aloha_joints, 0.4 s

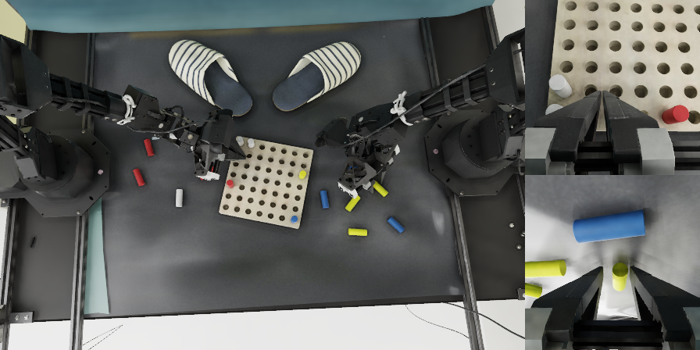R joints -3 12 43 24 59 28, -60 -243 12, -36 -33 -87, 67 -74 0, 24. L joints 12 12 50 50 -25 -29, 15 64 35, -18 -71 -68, -97 24 1, 0. Camera -219 23 875, 22 -1 -98, -5 -100 0
[0.204, 0.203, 0.878, 0.868, -0.431, -0.509, 0.00, -0.050, 0.209, 0.750, 0.414, 1.032, 0.488, 0.37]

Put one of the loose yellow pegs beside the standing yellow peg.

[0.204, 0.203, 0.878, 0.868, -0.431, -0.509, 0.01, -0.053, 0.213, 0.756, 0.411, 1.033, 0.486, 0.28]
